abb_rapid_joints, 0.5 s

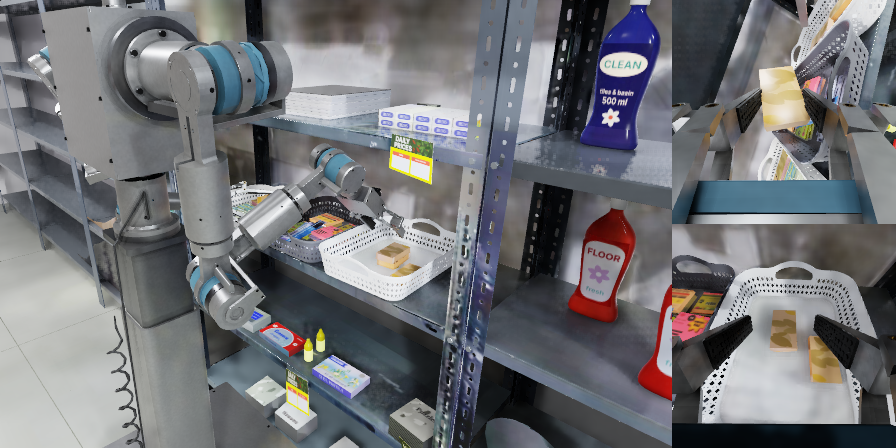R joints 95 -96 -81 -117 8 75 -20, 503 -265 107, 74 12 -66, 16 -99 0, 79. L joints 61 71 29 -106 66 87 -36, 351 32 137, 90 -42 -13, -27 -30 -91, 53. Camera -352 -954 551, 65 67 -37, 72 -69 1
T_ROB_R: MoveAbsJ [95.4,-96.4,-80.7,-116.9,8.4,75.3,-19.6], vmax, fine, tool0;
T_ROB_R: g_MoveTo 78.7;
T_ROB_L: MoveAbsJ [60.6,70.6,28.6,-106.5,65.6,87.3,-36.2], vmax, fine, tool0;
T_ROB_L: g_MoveTo 53.0;

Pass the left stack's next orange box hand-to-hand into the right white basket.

T_ROB_R: g_MoveTo 80.1;
T_ROB_L: MoveAbsJ [61.8,68.0,31.6,-110.0,69.7,85.1,-31.5], vmax, fine, tool0;
T_ROB_L: g_MoveTo 43.0;
